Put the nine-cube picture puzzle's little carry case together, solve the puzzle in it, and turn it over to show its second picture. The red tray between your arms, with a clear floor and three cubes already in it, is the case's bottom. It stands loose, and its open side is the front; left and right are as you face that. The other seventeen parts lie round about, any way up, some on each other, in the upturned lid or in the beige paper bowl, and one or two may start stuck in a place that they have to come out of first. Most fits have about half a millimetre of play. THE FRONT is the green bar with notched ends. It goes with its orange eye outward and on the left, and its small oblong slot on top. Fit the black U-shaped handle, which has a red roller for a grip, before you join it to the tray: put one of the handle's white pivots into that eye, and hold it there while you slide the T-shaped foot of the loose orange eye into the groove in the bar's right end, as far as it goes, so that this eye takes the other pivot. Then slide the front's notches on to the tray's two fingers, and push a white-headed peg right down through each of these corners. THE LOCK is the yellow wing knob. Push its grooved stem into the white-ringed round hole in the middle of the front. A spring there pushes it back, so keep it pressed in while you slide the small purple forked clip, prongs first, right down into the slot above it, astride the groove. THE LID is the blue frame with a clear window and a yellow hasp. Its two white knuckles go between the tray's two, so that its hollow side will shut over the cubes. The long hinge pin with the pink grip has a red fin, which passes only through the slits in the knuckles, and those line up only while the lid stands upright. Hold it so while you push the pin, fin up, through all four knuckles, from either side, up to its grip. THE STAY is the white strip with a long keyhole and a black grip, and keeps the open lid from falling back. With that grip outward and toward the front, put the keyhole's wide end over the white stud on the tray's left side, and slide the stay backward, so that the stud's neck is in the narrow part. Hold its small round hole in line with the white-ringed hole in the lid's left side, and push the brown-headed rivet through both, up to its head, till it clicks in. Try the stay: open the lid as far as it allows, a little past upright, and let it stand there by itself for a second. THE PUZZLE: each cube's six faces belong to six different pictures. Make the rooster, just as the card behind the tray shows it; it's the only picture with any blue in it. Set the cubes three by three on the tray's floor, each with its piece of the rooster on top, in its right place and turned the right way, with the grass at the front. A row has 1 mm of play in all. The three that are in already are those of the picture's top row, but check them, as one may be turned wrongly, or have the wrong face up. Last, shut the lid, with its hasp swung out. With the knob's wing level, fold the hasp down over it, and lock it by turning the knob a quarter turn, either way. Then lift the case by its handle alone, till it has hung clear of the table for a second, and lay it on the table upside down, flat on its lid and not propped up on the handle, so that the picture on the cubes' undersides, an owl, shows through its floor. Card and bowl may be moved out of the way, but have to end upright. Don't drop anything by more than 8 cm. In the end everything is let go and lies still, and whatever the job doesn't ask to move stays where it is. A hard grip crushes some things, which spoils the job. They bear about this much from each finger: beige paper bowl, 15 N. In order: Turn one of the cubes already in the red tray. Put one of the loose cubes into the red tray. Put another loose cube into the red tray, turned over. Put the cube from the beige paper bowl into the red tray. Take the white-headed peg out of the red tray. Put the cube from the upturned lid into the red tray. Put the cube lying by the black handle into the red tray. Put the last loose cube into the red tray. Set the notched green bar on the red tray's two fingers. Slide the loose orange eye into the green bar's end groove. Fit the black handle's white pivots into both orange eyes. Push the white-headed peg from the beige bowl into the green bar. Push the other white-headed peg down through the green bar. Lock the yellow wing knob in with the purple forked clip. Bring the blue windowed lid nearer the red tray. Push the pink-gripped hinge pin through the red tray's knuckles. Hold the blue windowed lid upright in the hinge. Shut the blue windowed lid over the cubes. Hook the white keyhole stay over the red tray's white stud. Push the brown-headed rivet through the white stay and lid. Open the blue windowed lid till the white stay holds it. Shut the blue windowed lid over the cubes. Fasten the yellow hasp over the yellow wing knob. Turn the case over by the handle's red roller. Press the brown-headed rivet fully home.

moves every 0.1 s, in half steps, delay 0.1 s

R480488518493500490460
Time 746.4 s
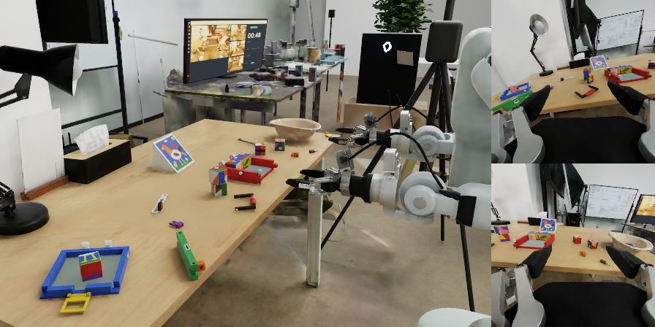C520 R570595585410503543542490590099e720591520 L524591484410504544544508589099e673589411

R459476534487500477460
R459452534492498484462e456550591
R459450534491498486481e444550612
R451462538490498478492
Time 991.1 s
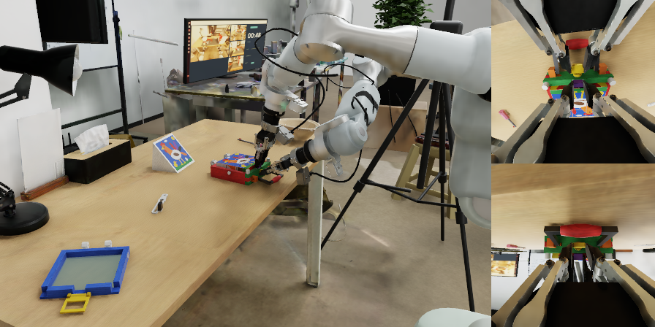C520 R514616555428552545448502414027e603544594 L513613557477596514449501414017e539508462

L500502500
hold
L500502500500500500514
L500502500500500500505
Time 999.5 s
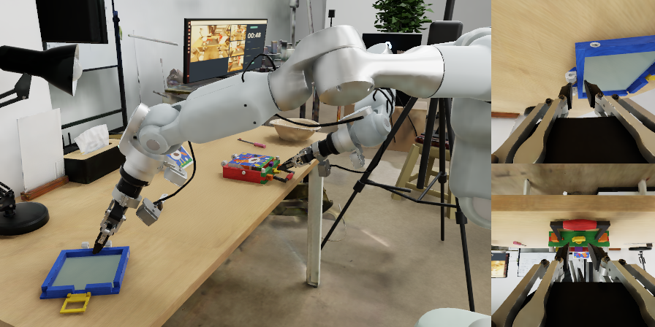C520 R529612556423553535462506408037e614538606 L421620445449586495512501401013e538521420

R501480526529486482494 L513494505500504500487
R502486528528484480494 L528488518500508500490
R498486525526484484500 L545490530500512500490
R502492528524486485500e496446500 L556496540501516502490
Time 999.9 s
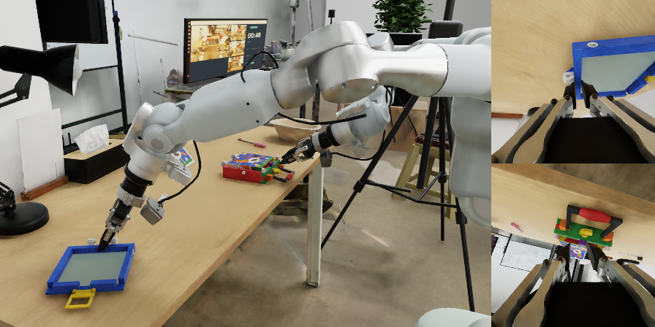C520 R528607561425554537475529408032e613529607 L425618448449586497508501400011e540519416

R504498522518490487500e491450495 L552502536500516500490
R501496522518488487500 L554502537500516500490e513474472
R502498523522486485500 L555498538500516500490e515474471
R503498525518490487500 L551500534500514500490
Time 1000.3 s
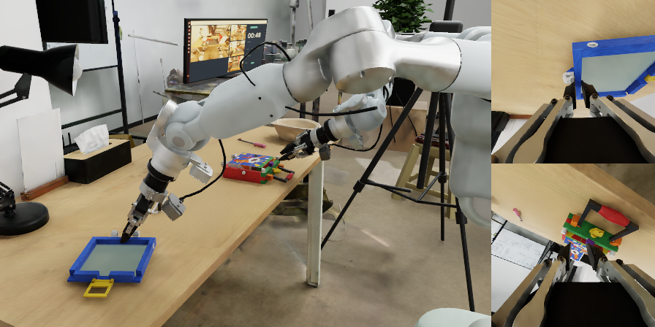C520 R527605565426555539486544411032e613520607 L437618456449586503496501400011e543514408

R504500527517490485500e497454495 L549500535500514500490
R502498532521488484500e498446492 L556500536500518500490
R498496529519490489500 L550500532500514500490
R500500529518490487500 L552500536500514500490
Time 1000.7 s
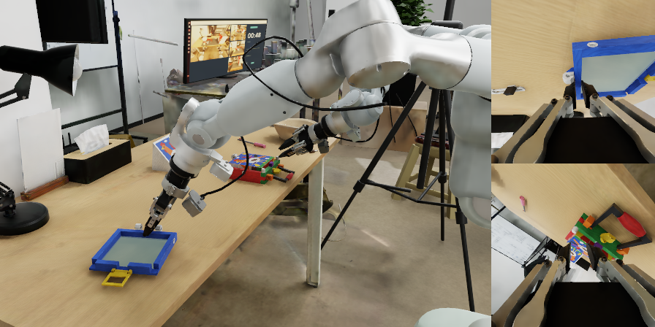C520 R527603569428557540498556417032e613512606 L448619462450586508486501401011e546512403

R501502530521486484500 L555498538501516502490
R500498529516490488500 L548500533500514500490
R502500532516490488500e502460490 L550502532500514500490
R501502537519488485500e501456488 L556498536500516500490
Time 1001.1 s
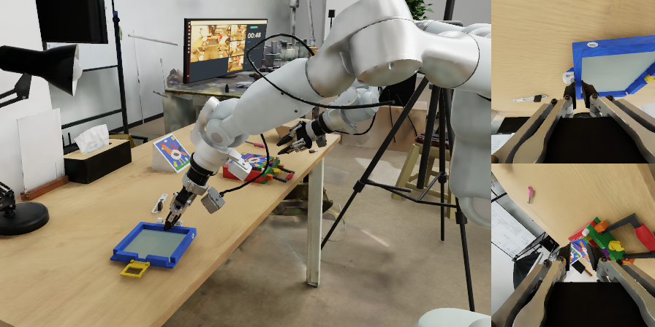C520 R526603573430558541509564424032e614506605 L457619469450586513477501403011e548510400

R500498533518490487500 L552500531500514500490
R500500533517488485500 L551500534501514502490
R501504535520486482500 L553500535501516502490
R499500536518490487500 L550500532500514500490
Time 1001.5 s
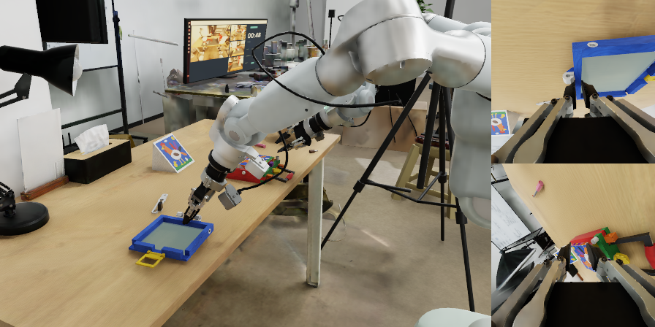C520 R525602580432560542525573436032e615498603 L469619476452586519465501406011e550510397

R499502536520488486500 L536506525500510500490e504512489
R500504544524484480500 L529512520500508500490e503516492
R499502551526482479500e494438463 L518512511502504499514
R498500554526482479500e488432450 L506504504500502500512
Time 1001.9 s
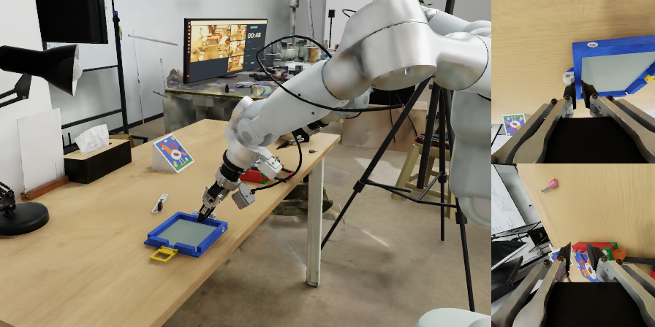C520 R524602586434561543541578452032e615491600 L475620480453586522460501409012e551511395

R499498555528482479500 L505470496500500500510
R500500557528482479500 L510442493
R501504537516490486500e487466462 L504454498
R502504539514492487500e484468457 L502484504
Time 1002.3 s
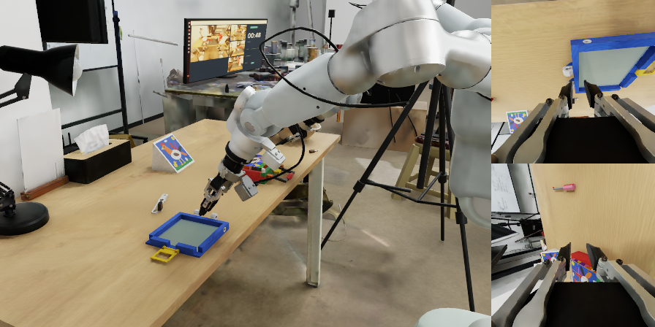C520 R523602594436563545556578471032e613481591 L476612480453586522460501409022e552510393

R501504546522484481500 L504502498
R500504557526482479500 L501502497
R501504555526482479500 L500502496
R501506555523482478500 L498502496
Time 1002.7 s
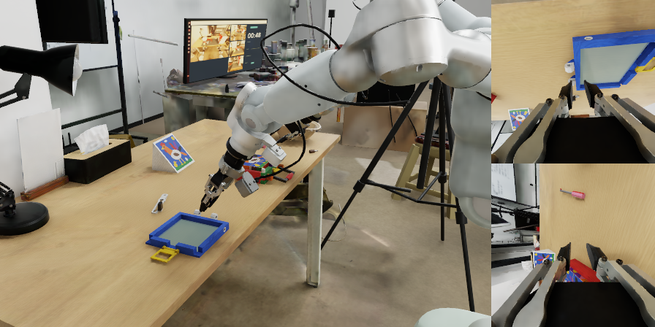C520 R522603601438564546569572492032e610476583 L477612480453586522459501409022e553509392

R500506553523482478500
R501504555524482480500
R502506552523480478500e494502492
R502508552525480478500e496506502
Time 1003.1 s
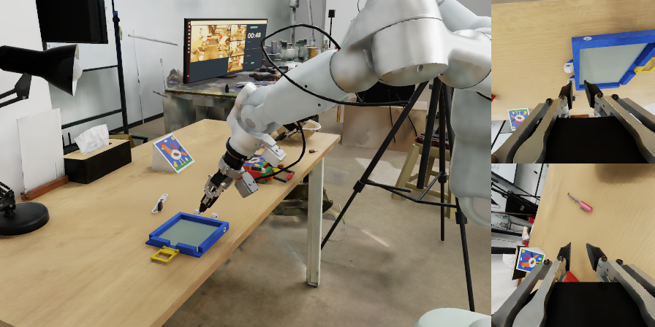C520 R521604609441566547579560516032e607474576 L476612480453586522460501408022e553509392

R502510552523484478500
R504514547522482477500 Le500488504
R501512546522480477500e491510500 Le500488504
R502512547520480477500e498514514
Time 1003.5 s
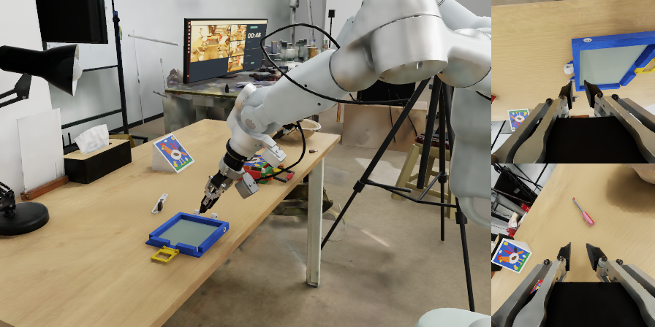C520 R520606617444567549583542538032e604475574 L477613479453586521460501409022e553508393

R503516545519482480500
R504516542521482479500
R506518537520480477500e489516501
R504510529513488485500e505512526
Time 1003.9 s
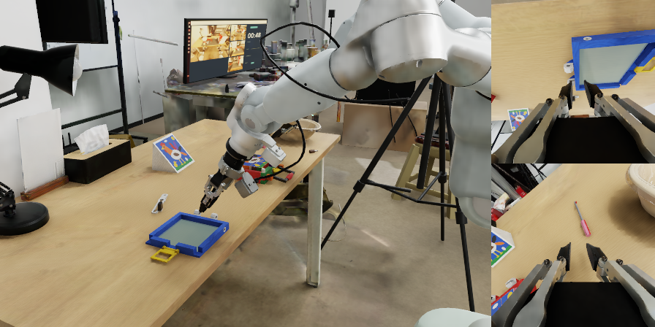C520 R520609623447568550580522556032e602477573 L476613480453586522460501409022e553508393

R505512524510492489500
R502516519511488486500
R506516522512488483500
R507508519507496492500e499508507
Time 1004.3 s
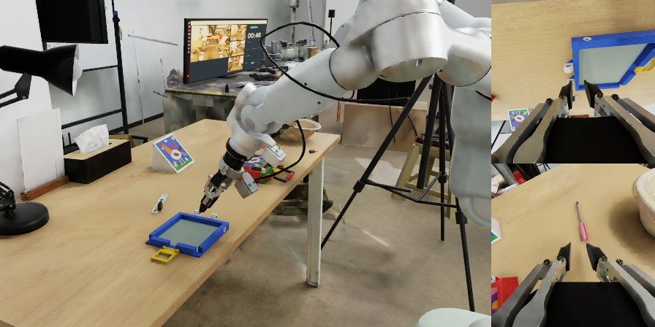C520 R520612626449570550577511563032e601479574 L476613480453586522460501409022e553508393

R505508515506496493500e501508511
R507514515507494490500
R506514517510492489500 Le500488504
R506514517510490489500 Le500488504
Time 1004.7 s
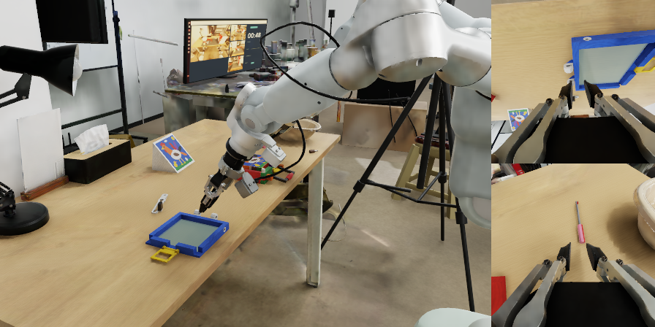C520 R520613628450570551573503568032e600481573 L477613480453586522460501408022e553508393

R506510517507494490500
R506506513
R504502509
R505504506
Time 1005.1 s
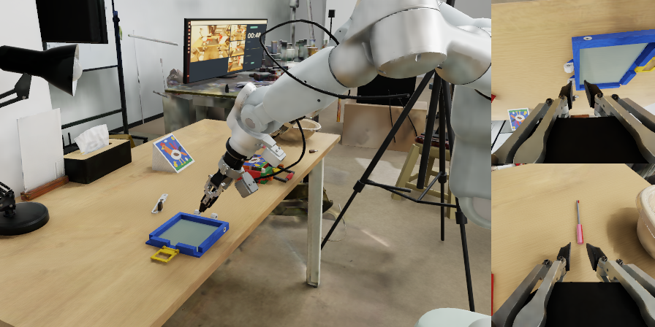C520 R520614629451570551571499570032e598482572 L476613480453586522460501409022e553507394

R505504506
R504502505
R503500503
hold
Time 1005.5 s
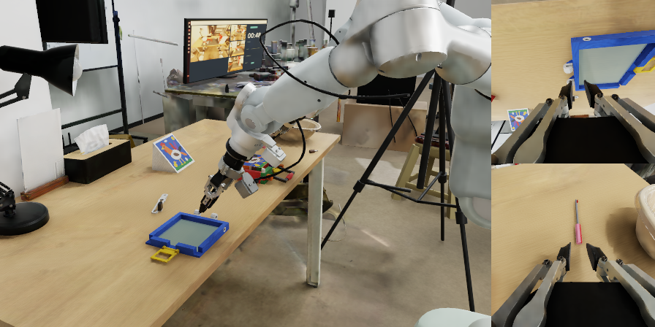C520 R520615630451570552571498570032e598483572 L476613480453586521460501408022e553507393

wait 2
R488518517497496497500 L503500492509490491500
R474536534493490494500 L505500487517478484500
R474532539497494497500 L499496478519474480500
R481524531 L498494481519474478500
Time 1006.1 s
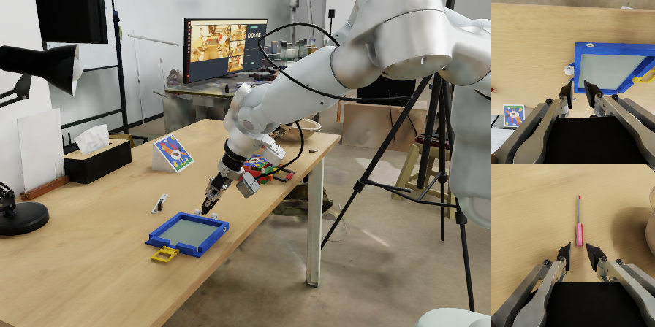C520 R517620634451573548568498573032e597487574 L478612478460588525472514405022e554507392

R487514510500500500474 L496496478517472479500
R495506504498500501474 L496498478515474480500
R499472503498500501484 L500500476514474478500
R501448502500500500494 L500500476514472478500
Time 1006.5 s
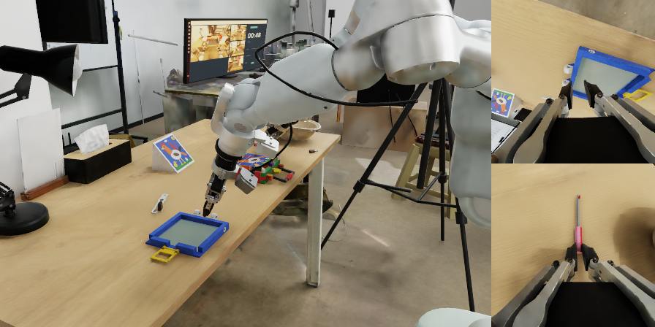C520 R516621635452574547568498573013e597488576 L478611475469591529494529404022e555509389

R495430504494508507494 L499498478514472478500
R497436499486512513494 L501500478511472477500
R497446497480518518490 L498500477511472475500
R497456497476522520490 L498500477511474475500
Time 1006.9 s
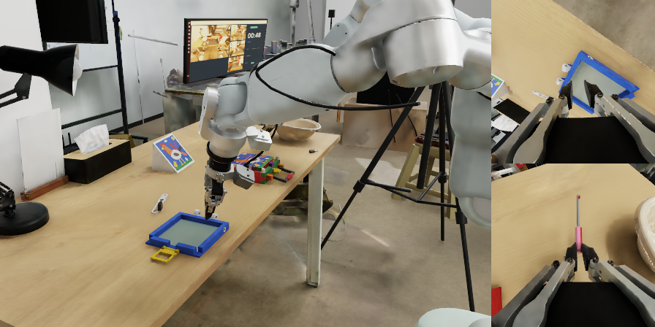C520 R516608635450573545574509567013e603480577 L478610472479592533520537409022e556509389

R495464494473522519490 L498500477509474476500
R495466494473522519490 L501500478509472476500
R495468494473522519490 L501500478506472475500
R495472494473522519490 L500502476506472475500
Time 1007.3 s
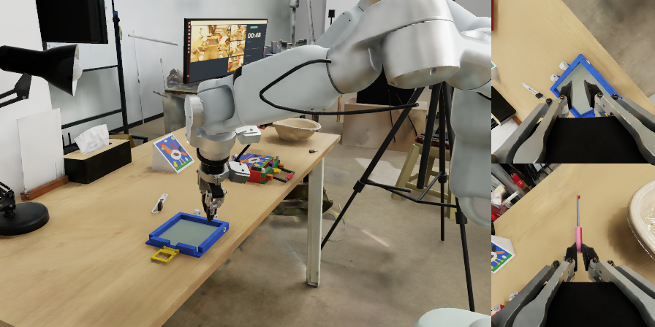C520 R515601635447575540581531550013e611476584 L478610468490592537544537418022e555510390

R496474495473522519490 L499502478506474475500
R495476494473522519490 L500502476504474474500
R493476494473522519490 L498502477503472472500e489520509
R492478493473522517490 L498502477503472472500e489522509
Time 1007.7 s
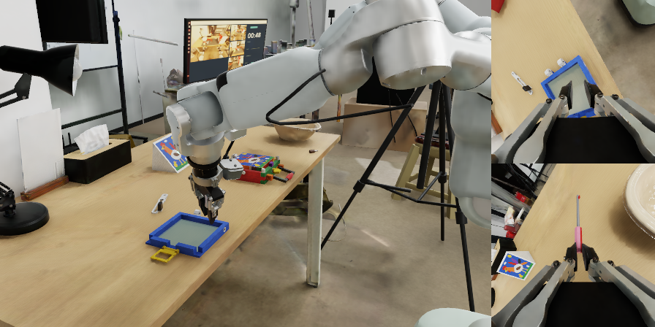C520 R514597634444575535583549528013e618475591 L478609465501592539566529431022e553511392

R493478494473522517490 L499502478503472472500
R493478494471522518490 L499500478501474473500
R494480496470522516490 L499500478499474474500
R493482494471522513490 L500502476499474474500
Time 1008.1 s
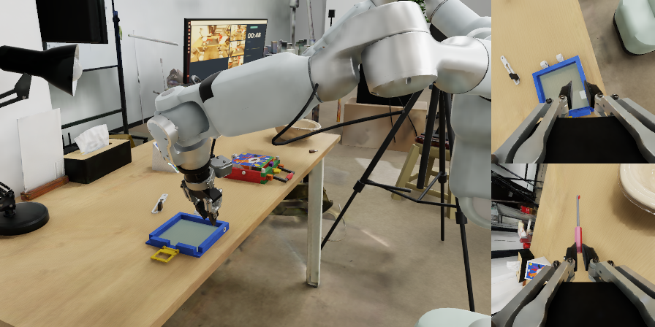C520 R514593633441575528579561503013e625476597 L478609461512590542583515446022e550514396

R491480495472522515490 L501502478498474472500
R492478497472524515490 L500502476497474470500
R495482498471524513490 L498502486499484483500
R491482495471522513490 L496504491498494496500
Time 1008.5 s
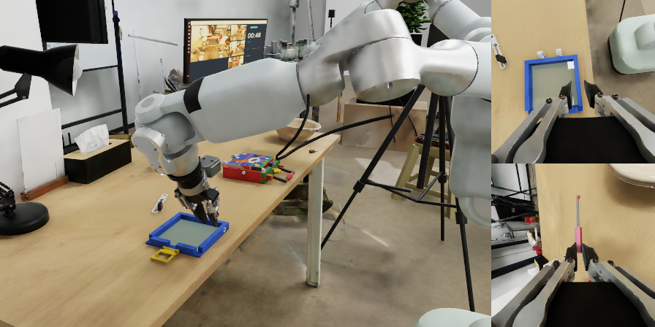C520 R513590632438575523572566476013e631478603 L478610457520587544592499460022e547516400

R492484497471522513490
R495488498470522512490
R495488498469522510490 Le498486505
R495488498469522510490 Le499484507
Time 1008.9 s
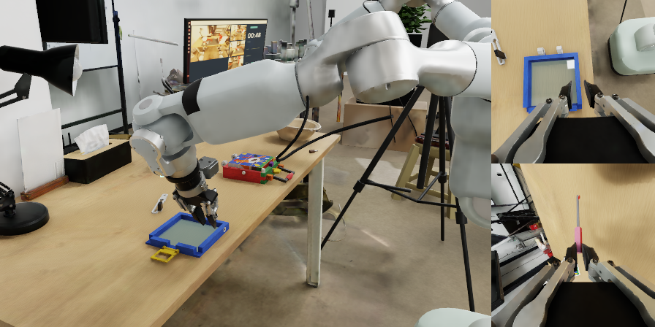C520 R512588631436575517562564454013e635481607 L478610457520587544592499460022e547516400

R495490498469522510490 L500502496
R495492498469522510490
R495492498471522509490
R495492498470522507490
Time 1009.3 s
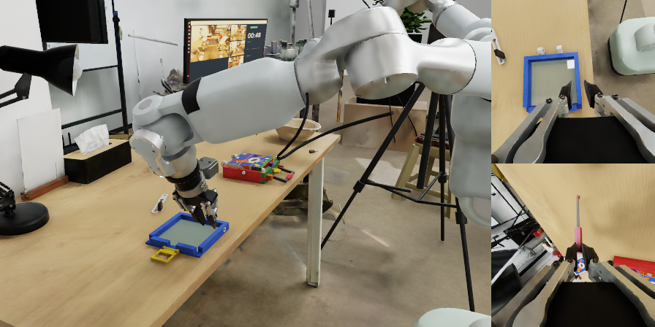C520 R512587631433574511547553429013e640485612 L478610457520588544592499460022e546515401

R495492498468522508490e522532523
R494494501468522508490e524534524
R495498498468524506490 Le497484508
R495496498468522506490 Le498482510
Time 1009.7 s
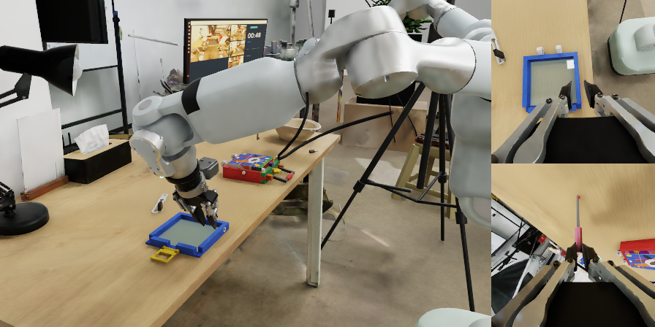C520 R511587630432573504532535412013e644490615 L478610457520587545592499460022e546514401

R495496498469522505490 L500500496
R496498502469522503490
R495498498469520503490
R496500502469522503490
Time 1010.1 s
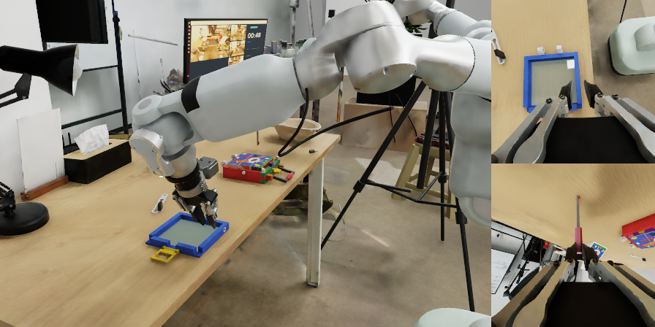C520 R510587628430571498517514403013e645495618 L478610457520588544592499460022e546513402

R496502502469522503490
R496504502469522503490
R497504503468522502490 Le498486510
R498506501467520500490 Le498486510
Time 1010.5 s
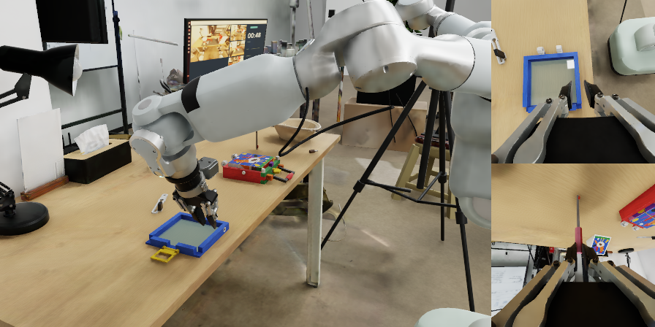C520 R510588627428570493504493400013e646499619 L478610457520587544592499460022e546513402

R496504502467520500490
R497506503467520500490e509532511
R497508503467520500490e509532511
R497508503467522500490
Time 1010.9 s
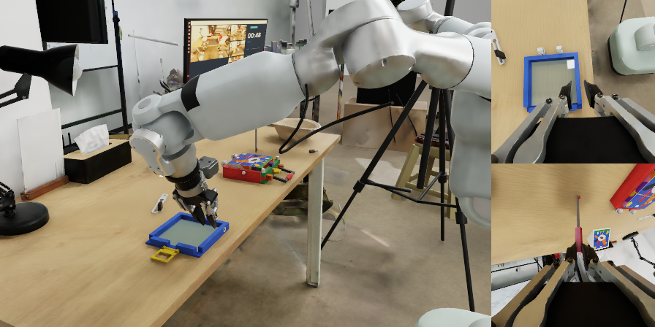C520 R510590626427567485488466407013e647504621 L478610457520588544592499460022e546511403

R498510501468520497490
R498510501468520497490
R498512505468520497490 Le498486510
R499514503467518495490 Le498486510
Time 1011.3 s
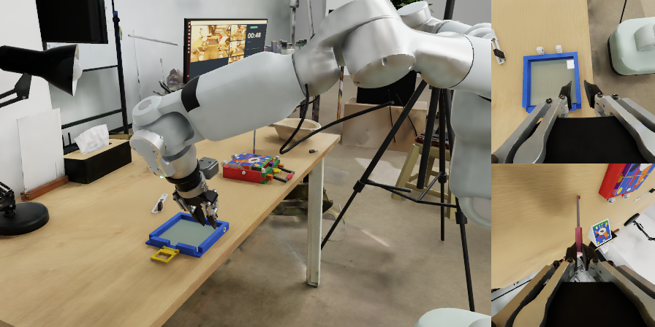C520 R509593624426564479475445421013e647508622 L478610457520587545592499460022e546511404

R500514504467520495490
R497514503469520495490
R498516501468518493490
R498516501466518494490
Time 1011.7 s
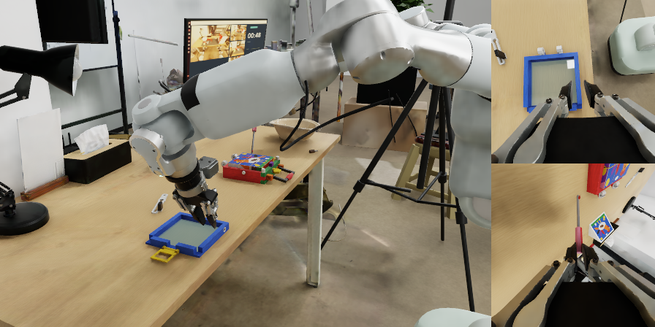C520 R509596624426562474462429441013e645512622 L478610457520588544592499460022e545510405

R497518499466516494490
R498520501468516493490
R496520502468518493490 Le498488510
R497520499467516491490 Le498486510
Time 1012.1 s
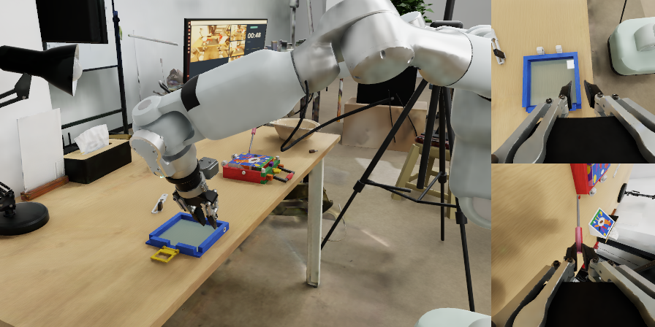C520 R509600623425558468452419466013e643516622 L478610457520587544592499460022e545509405

R499524498467514491490
R498524501469516490490
R498528501468516488490
R497528499466514489490
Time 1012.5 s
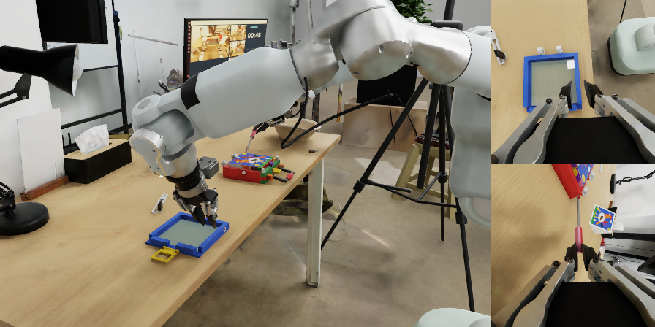C520 R509605621426555462444418492013e640522621 L478610457520588544592499460022e545508406

R498530501469514490490e490542498
R500530504476512491490e497542497
R499522503480510494490
R499516503484508494490 Le498490510
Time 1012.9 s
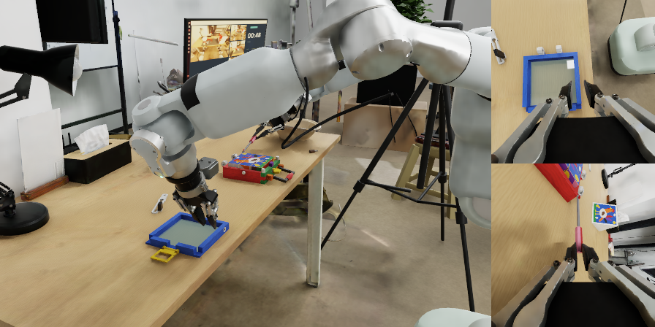C520 R509611620426552458439422513013e638528621 L478610457520588544592499460022e545508406

R498514501487506495490 Le498488510
R498512501488506497490
R500514500488506497490e501530497
R500514500487504495490e501534497
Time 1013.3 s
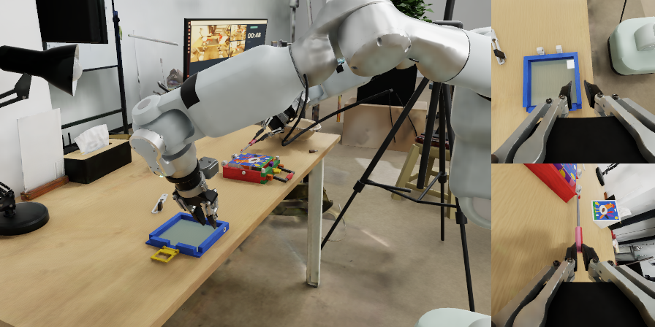C520 R508613620426550456437426522013e637531620 L478610457520588544592499460022e545507407

R498508505490504498490
R496502506
hold
R498496501
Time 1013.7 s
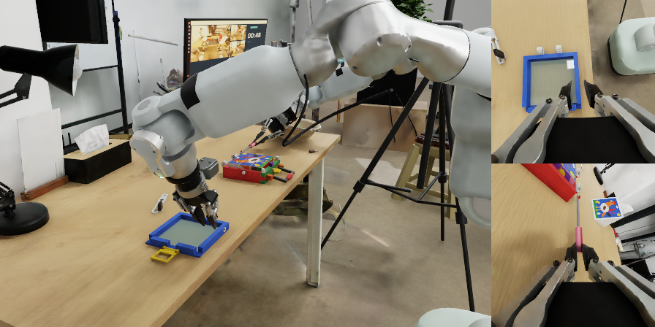C520 R509615620426549455436428527013e637535619 L478610457520588544592499460022e545507407

hold
hold
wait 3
L507524515
L515550528
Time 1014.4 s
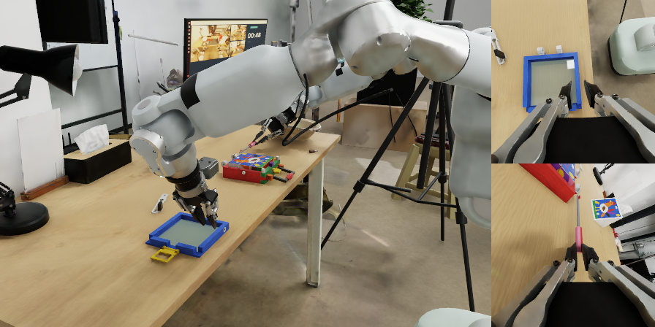C520 R508615620426549455436428527013e637535619 L477611458519588545592500461022e544508408

L522554525
L518540516
L508520507500500500478
L505510502500500500478
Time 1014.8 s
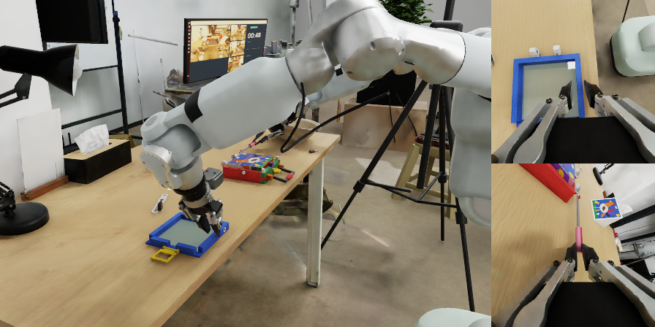C520 R508615620425549455436428527013e637535619 L480618462520587544592500460013e543509409

L503504497500500500487
L503502497500500500490
L503502497499500498490
L503502497499500498490
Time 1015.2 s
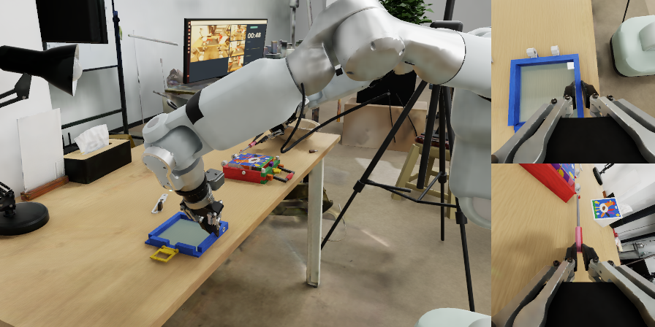C520 R508615620425549455436428527013e637535619 L480618462520587544592500460011e544509409

L500478500498500501490
L501452502499502503490
L497442532505510515490
L495448555508516527490
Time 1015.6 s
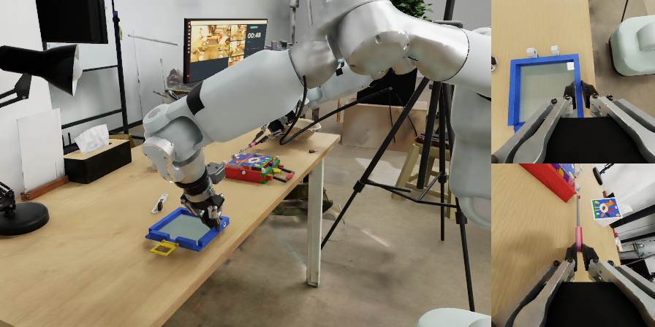C520 R508615620425549455436428527013e637535619 L480612463516589543591504458011e545505407

L503458573508520532490
L505466573508522532490
L507470574505522531490e519482478
L505472573503520531490e517488479
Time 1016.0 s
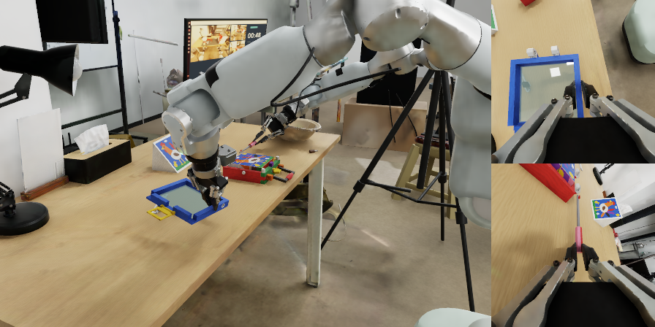C520 R508615620425549455436428527013e637535619 L480606476502590545580526445011e549497404

L504470580506520532490
L503470578504522533490
L503474573500522533490
L504474575500522533490
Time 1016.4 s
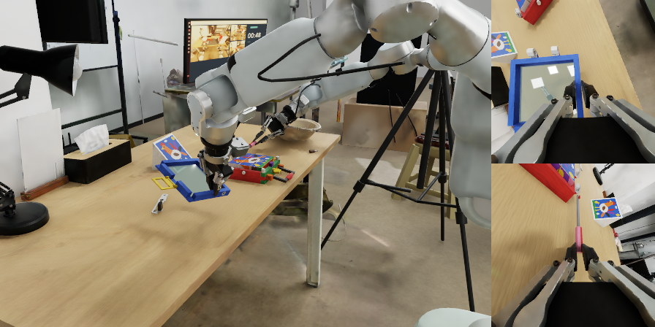C520 R508615620425549455436428527013e637535619 L479602489488588546565542436011e551495402

L504474575498520534490
L502476572497520532490
L506476574495520533490e494492520
L502478572494520534490e492494521
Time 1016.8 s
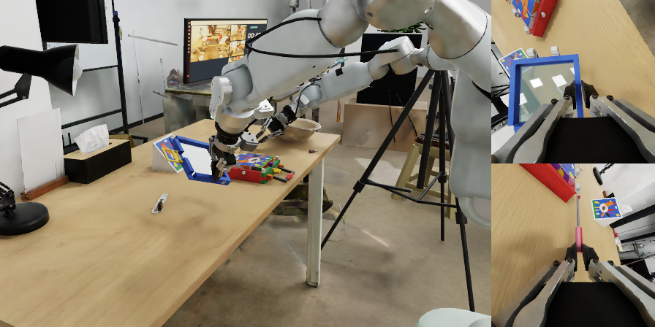C520 R508615620425549455436428527013e637535619 L479597504471584546540554426011e551490407

L506480576495520531490
L503482573493518532490
L502484572491518533490
L505484573488518532490
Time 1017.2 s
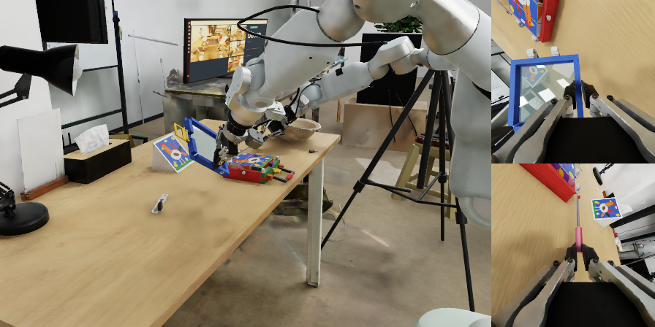C520 R508615620425549455436428527013e637535619 L480594518457578546515556419011e549488415

L502486572486518533490
L500486572486516533490e487492563
L501488570486516533490e487496568
L501488570486514531490
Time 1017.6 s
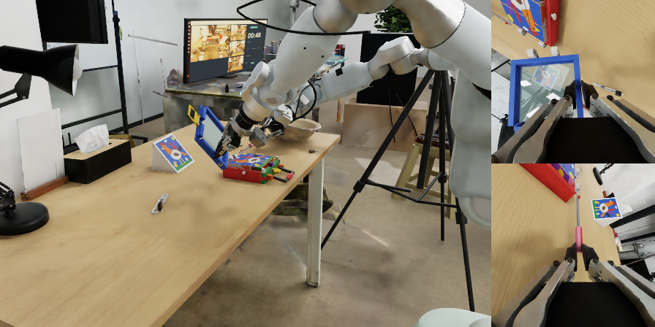C520 R508615620425549455436428527013e637535619 L480592531445571544492548413011e547485429

L500490568484514532490
L498490567482514533490
L496492563479512532490
L494490564479510532490
